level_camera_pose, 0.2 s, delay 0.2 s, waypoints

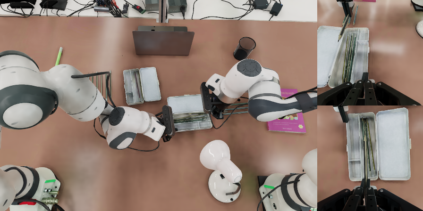R 254 875 344, -11 99 -3, -7 2 100, 5. L 86 926 273, 66 75 7, 10 1 -99, 0. Camera 965, 1 92 39, 100 -1 0
R563719336489599497493502600005 L521731318566575507510501401000

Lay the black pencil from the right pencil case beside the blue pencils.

R586719336493600500496500600000 L520733317564576507511501401000
